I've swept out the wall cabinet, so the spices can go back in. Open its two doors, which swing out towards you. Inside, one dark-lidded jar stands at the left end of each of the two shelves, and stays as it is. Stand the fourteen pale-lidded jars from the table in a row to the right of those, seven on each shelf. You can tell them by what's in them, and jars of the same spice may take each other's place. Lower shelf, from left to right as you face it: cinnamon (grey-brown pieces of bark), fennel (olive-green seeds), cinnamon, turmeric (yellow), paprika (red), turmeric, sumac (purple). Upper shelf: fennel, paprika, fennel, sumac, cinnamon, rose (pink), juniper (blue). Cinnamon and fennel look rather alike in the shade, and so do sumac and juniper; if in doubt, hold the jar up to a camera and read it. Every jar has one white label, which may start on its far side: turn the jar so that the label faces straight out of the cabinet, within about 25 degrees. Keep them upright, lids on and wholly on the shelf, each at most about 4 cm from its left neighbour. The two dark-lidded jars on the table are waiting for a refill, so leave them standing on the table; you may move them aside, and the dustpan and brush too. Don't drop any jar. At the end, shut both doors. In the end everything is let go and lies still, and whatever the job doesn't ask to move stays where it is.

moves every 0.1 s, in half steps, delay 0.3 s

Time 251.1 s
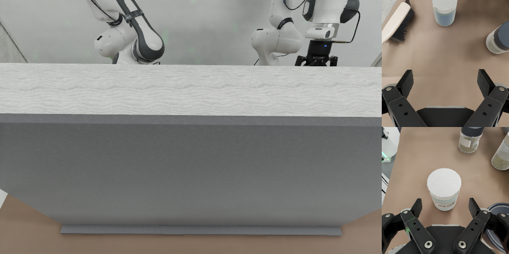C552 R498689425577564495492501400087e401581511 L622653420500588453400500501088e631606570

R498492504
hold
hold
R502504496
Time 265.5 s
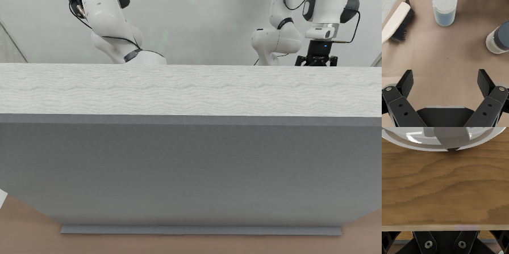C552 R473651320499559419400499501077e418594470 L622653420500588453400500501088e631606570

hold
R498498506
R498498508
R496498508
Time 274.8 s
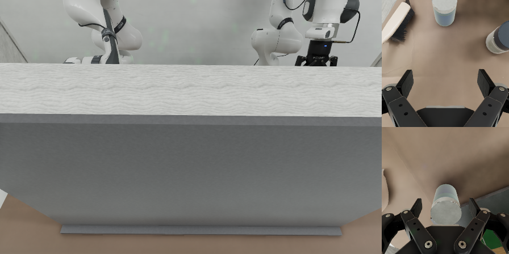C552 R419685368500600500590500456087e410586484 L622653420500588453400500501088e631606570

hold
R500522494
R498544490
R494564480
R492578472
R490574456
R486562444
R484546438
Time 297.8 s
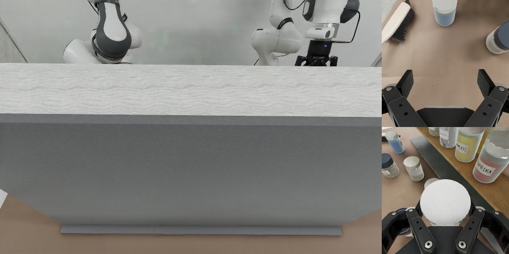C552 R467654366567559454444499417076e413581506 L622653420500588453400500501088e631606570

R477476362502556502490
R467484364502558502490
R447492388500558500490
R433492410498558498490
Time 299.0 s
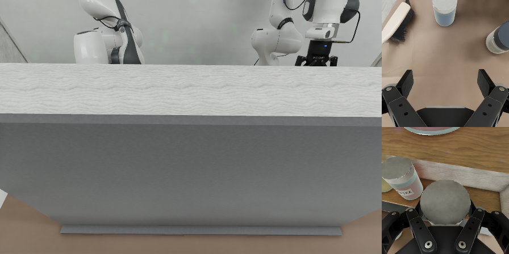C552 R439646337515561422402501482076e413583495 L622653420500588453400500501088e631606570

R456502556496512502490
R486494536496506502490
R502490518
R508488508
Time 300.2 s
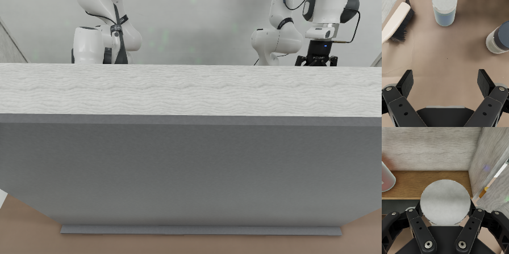C552 R422649349500560420400500501076e413581506 L622653420500588453400500501088e631606570

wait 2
R500502476
R500502452
R499502428
R501504402
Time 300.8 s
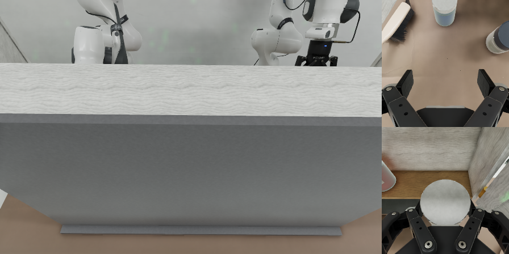C552 R422649349500560420400500501076e413581506 L622653420500588453400500501088e631606570

R501508386
R501512376
R501514374
R501512374
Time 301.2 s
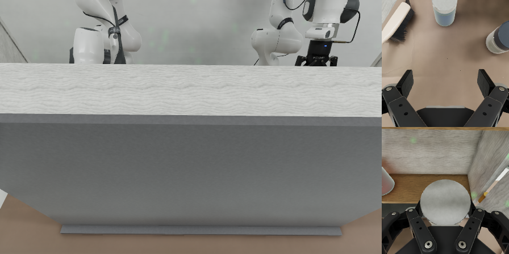C552 R422648345499559419400499501076e412581502 L622653420500588453400500501088e631606570

R501512378
R503510384
R505516410
R508520436
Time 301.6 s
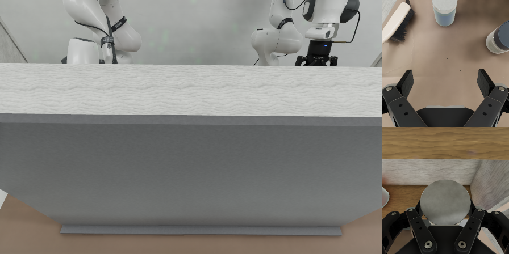C552 R421649332499559419400500501076e408584490 L622653420500588453400500501088e631606570

R506522458
R504522470
R502518476
R502514476
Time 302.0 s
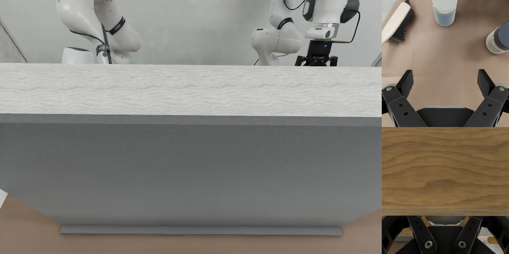C552 R421650322500559419400500500076e406588481 L622653420500588453400500501088e631606570

R502514476
R502512476
R502512476
R502512476
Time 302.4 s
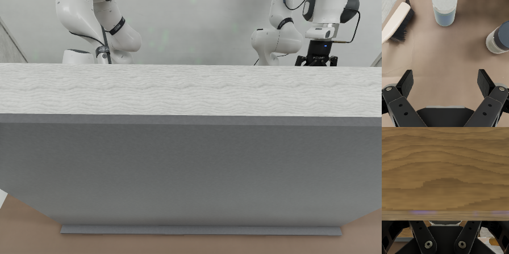C552 R421650322500559419400501500076e406588480 L622653420500588453400500501088e631606570

R502512478
R502510482
R502506488
R500502494
hold
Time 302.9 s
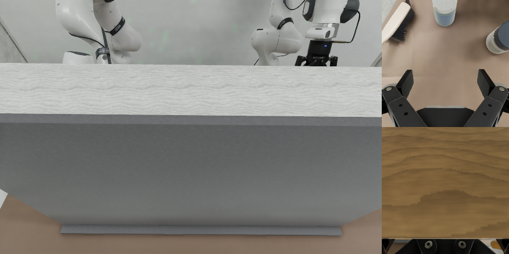C552 R422652320500560420400500501076e405589479 L622653420500588453400500501088e631606570

R498498504
R500498506
R500498506
R500498506
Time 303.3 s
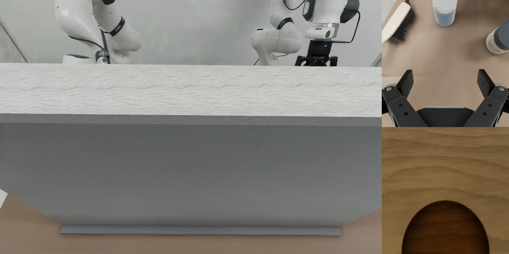C552 R422652318500560420400500500076e405590477 L622653420500588453400500501088e631606570

R500498506
R500498506
R500500506
R500500506
R500500506
R500500506
R500500506
R500500506
R500500506500500500514
R500500506500500500511
R498500506500500500511
R498500504500500500509
R498508504
R498514504
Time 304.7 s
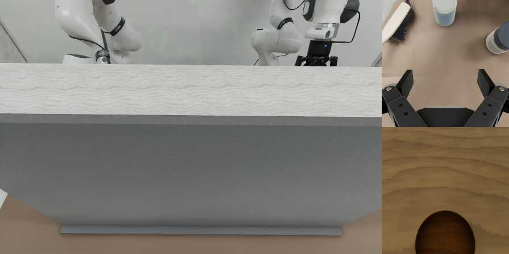C552 R422651318500560420400500500087e405590477 L622653420500588453400500501088e631606570

R498514502
R498508498
R498502496
R498500496
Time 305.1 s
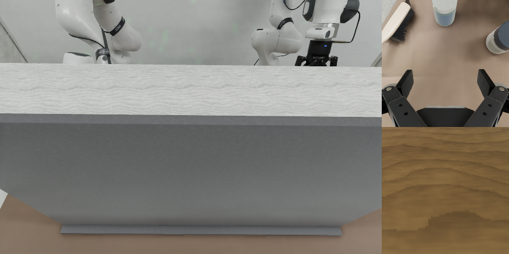C552 R422651319500560420400500500087e406589478 L622653420500588453400500501088e631606570

R498500496
R500500496
R500500496
R502500496
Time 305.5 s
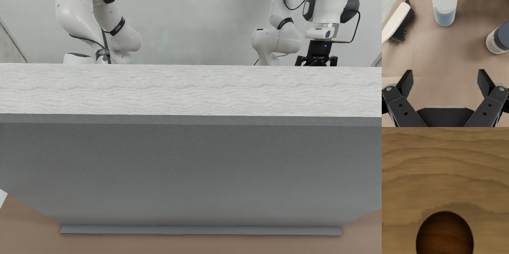C552 R422652319499560420400500500087e406589478 L622653420500588453400500501088e631606570

R502500496
R502494504
R502488512
R500480524
R502472534
R502466546
R504466554
R507456574
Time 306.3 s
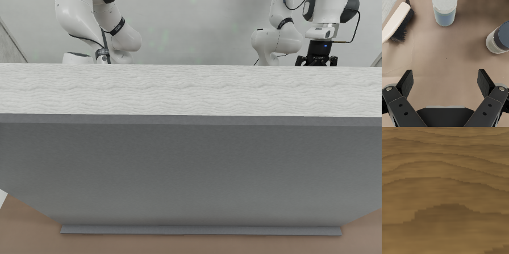C552 R421651319499560420400500501087e406589479 L622653420500588453400500501088e631606570

R507446592
R513450600508500502500
R519458602514502504500
R533486590526506504500
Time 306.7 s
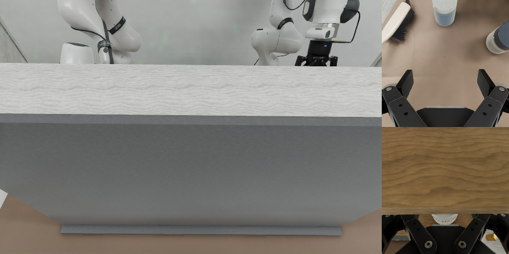C552 R421645325500559419400502501087e407586485 L622653420500588453400500501088e631606570

R549508574534510502500
R572534557544514498500
R592548545550520494500
R608552533552524492500
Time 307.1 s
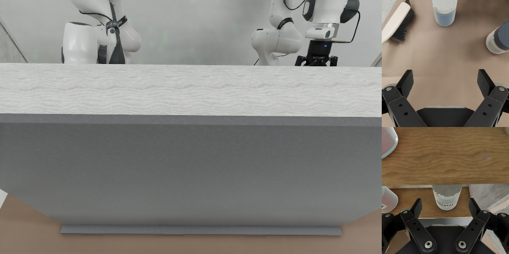C552 R424639336497564424400500504087e412582496 L622653420500588453400500501088e631606570

R618554523554526490500
R628562515552532488500
R636570509554536484500
R646578505550542482500
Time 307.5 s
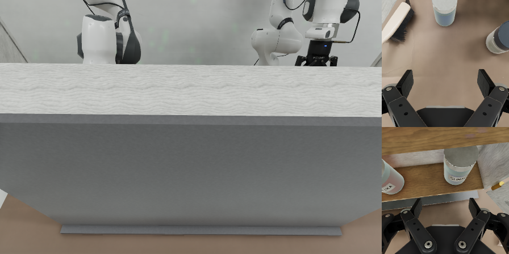C552 R436646347491582443401500516087e414583497 L622653420500588453400500501088e631606570

R656582507548546478500
R662584509544552478500
R666582513540556476500
R666580515532560478500
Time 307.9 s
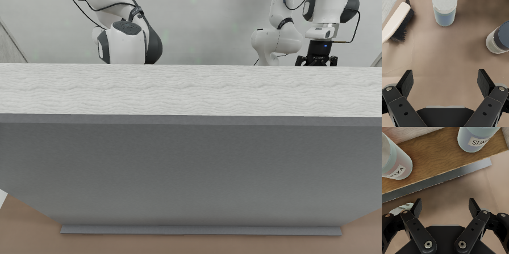C552 R454656353487594468407500537087e415587484 L622653420500588453400500501088e631606570

R668578519528564478500
R664574523522566480500
R664572529518566482500
R648562529514560484500
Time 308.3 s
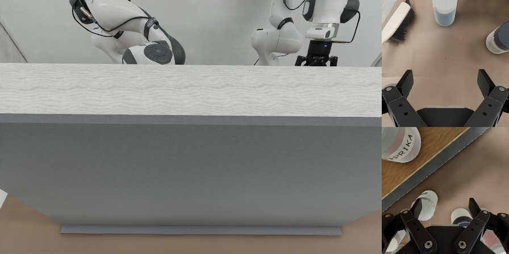C552 R477669357491599488423501564087e420597468 L622653420500588453400500501088e631606570

R634554529514554486500
R608538523512544486500
R590528519510534488500
R560516514510520490500
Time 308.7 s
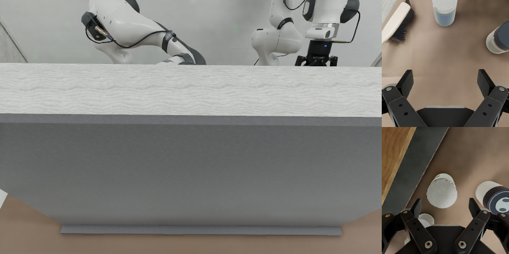C552 R498680360495600495450502587087e429606460 L622653420500588453400500501088e631606570

R542508510508510490500
R528502508508502492500
R524500508508500492500
R524500510508498492500
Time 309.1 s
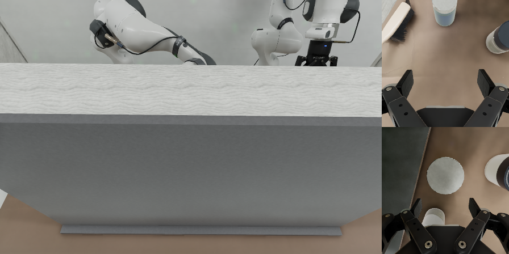C552 R509685362496600496467502594087e434610458 L622653420500588453400500501088e631606570

R524502512508498492500
R520504510508498494500
R514504506506496498500
R508502502
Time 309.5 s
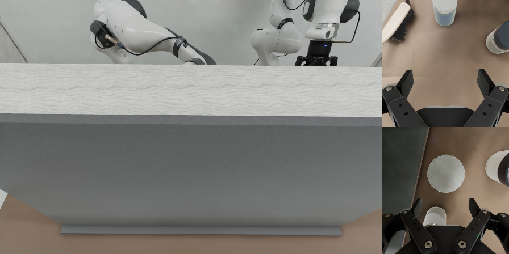C552 R510684362498600497469502595087e434611457 L622653420500588453400500501088e631606570

R502500500
hold
R496498500
R496498500
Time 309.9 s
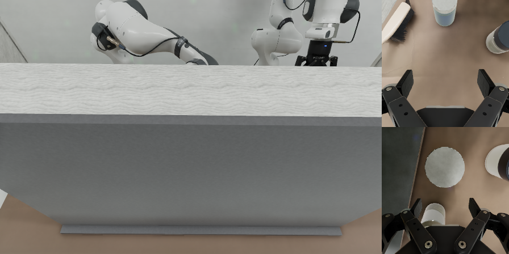C552 R512685363500600500468500595087e435612456 L622653420500588453400500501088e631606570

hold
hold
hold
R492522500
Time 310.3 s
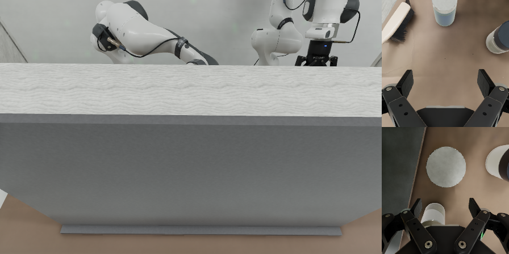C552 R512685363500600500467499595087e436613456 L622653420500588453400500501088e631606570

R488544500
R480564498
R476578496
R466570492
R456556490
R452538490
R452524490
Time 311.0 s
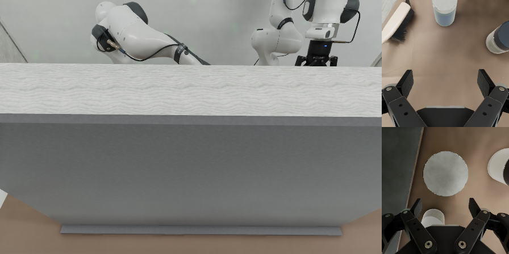C552 R510693362499600501467498595087e435613455 L622653420500588453400500501088e631606570

R456518492
R460514496
R472508502
R482504508
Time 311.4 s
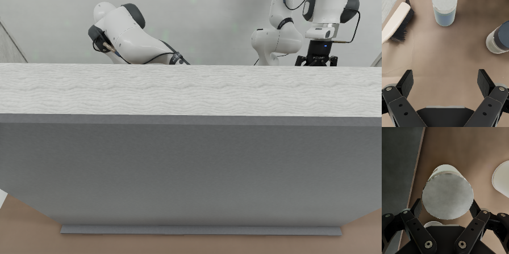C552 R503699359499600502468498595087e432614454 L622653420500588453400500501088e631606570

R490500510
R492496510
R492496510
R492496510
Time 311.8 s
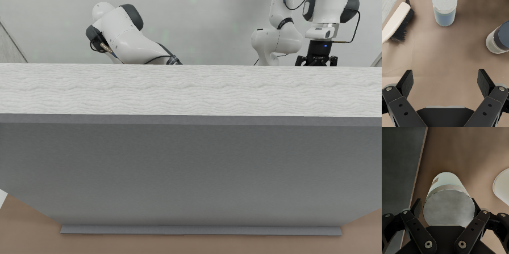C552 R500701358499600502468498595087e431614453 L622653420500588453400500501088e631606570

R492498512
R490504514
R492508514
R496512510
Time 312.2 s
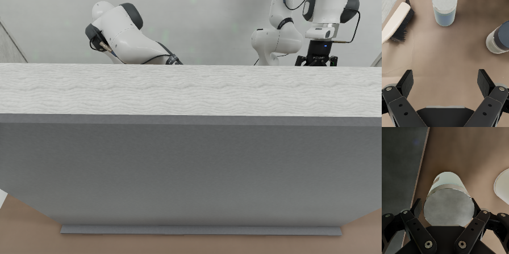C552 R500700357500600500468500595087e430613454 L622653420500588453400500501088e631606570

R500510506
R504508502
R504502498
R504500496
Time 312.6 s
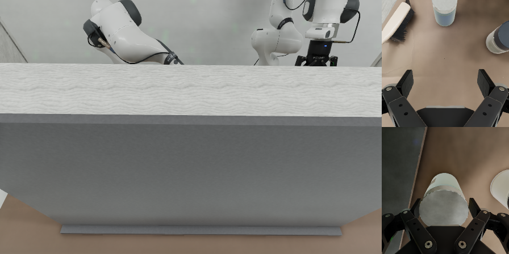C552 R498700359500600500467500595087e429610455 L622653420500588453400500501088e631606570

R504500496
R504500496
R504500496
R504500496
R504500496
R504500496
R504500496
R504500496
R504500496
R504502498
R504504498
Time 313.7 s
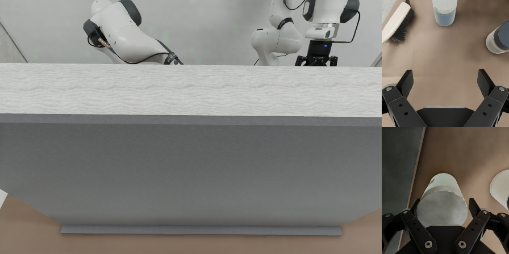C552 R498700360500600500467500594087e429610456 L622653420500588453400500501088e631606570

R504504500
R502504500
hold
hold
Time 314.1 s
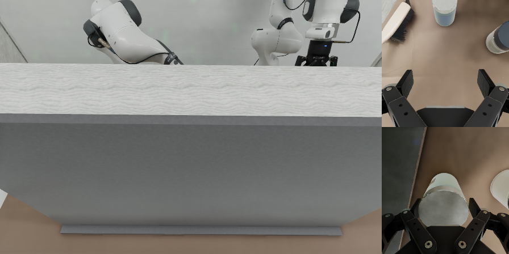C552 R499700359500600500467500595087e429610455 L622653420500588453400500501088e631606570

hold
hold
hold
R498498502500500500460
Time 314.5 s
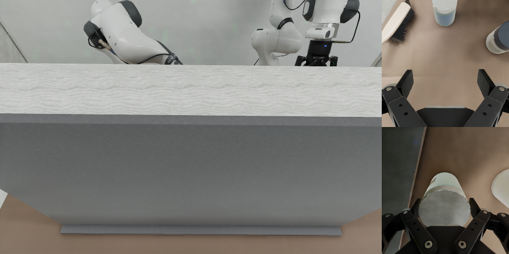C552 R499701359500600500467500595087e429611455 L622653420500588453400500501088e631606570

R498498502500500500460
R498498502500500500460
R498498502500500500460
R498498502500500500460
R498498502500500500460
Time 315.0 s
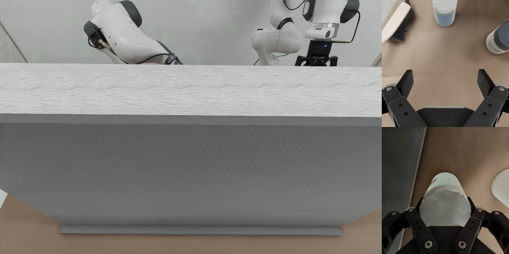C552 R499701359500600500467500595077e429611455 L622653420500588453400500501088e631606570

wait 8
R496470504
R494442504
R482416512500492500490
R470398518498484500490
R448390532498470500490
